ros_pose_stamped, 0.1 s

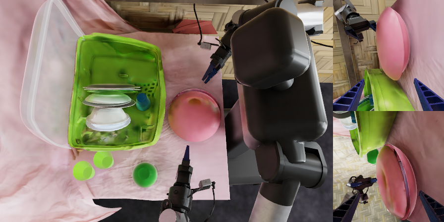R 131 -196 85, 67 67 -34, -24 -23 -94, 95. L 232 114 91, -27 -91 -31, 9 30 -95, 80. Camera 320 284 1261, -1 -28 -96, -100 5 0
right_pose: {position: {x: 0.1314, y: -0.1964, z: 0.0855}, orientation: {x: -0.754, y: 0.315, z: -0.220, w: 0.533}}
right_gripper: {position: 0.0948}
left_pose: {position: {x: 0.2319, y: 0.1137, z: 0.0910}, orientation: {x: -0.115, y: -0.801, z: 0.581, w: 0.085}}
left_gripper: {position: 0.0796}

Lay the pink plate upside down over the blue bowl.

right_pose: {position: {x: 0.1271, y: -0.1983, z: 0.0853}, orientation: {x: -0.756, y: 0.314, z: -0.221, w: 0.530}}
right_gripper: {position: 0.1031}
left_pose: {position: {x: 0.2340, y: 0.1188, z: 0.0977}, orientation: {x: -0.114, y: -0.801, z: 0.581, w: 0.084}}
left_gripper: {position: 0.1034}
